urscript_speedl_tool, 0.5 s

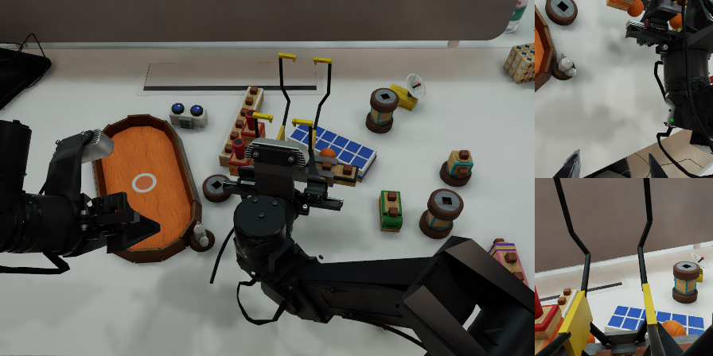R 28 547 464, 27 1 96, 96 -5 -26, 54. L -160 485 299, 57 72 40, 82 -52 -23, 43. Camera 698, -1 79 61, 100 2 0

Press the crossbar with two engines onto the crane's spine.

speedl(in_tool([-0.156, 0.026, -0.027, -0.01, 0.00, 0.01]), a=5) # right
rq_move(139) # right
speedl(in_tool([0.000, 0.000, 0.000, 0.00, 0.00, 0.00]), a=5) # left
rq_move(132) # left
